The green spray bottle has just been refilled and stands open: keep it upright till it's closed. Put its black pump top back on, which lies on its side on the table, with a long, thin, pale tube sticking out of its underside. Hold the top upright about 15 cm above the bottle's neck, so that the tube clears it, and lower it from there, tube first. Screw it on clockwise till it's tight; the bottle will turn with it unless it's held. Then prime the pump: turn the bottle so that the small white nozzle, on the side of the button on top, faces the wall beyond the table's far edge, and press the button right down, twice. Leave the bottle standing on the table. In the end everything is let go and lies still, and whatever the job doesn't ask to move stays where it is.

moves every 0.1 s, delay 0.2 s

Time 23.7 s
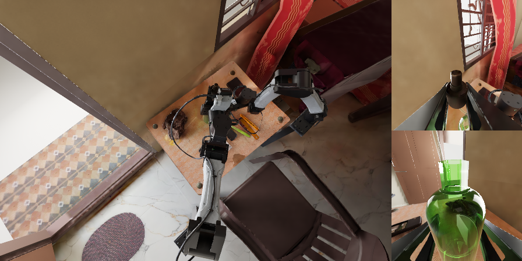C574 R519715330406497467467501594065 L521656334495506600599515504030

L500488499505500500490
L500488499505500500490
L500490499504500500490
L500491499503500500490
L500492499503500500490
L500492499503500499490
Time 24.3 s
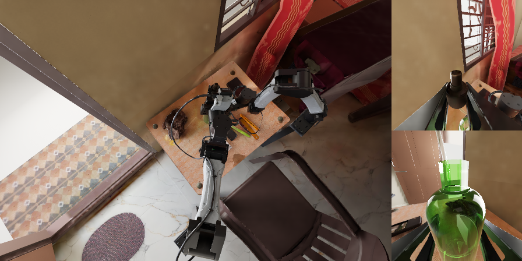C574 R519715330406497467467501594065 L521655334495505600599515504030

L500492499503500499490
L500492499503500499490
L500492499
L501487500506500499490
L502483501508500499490
L502487502508500499490
L502494503506501499490
L501506503503500500490
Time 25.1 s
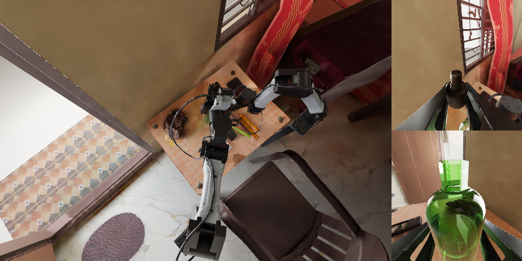C574 R519715330406497467467501594065 L521652334496499600599513504030

L500515502
L499522502
L497525501
L496525501
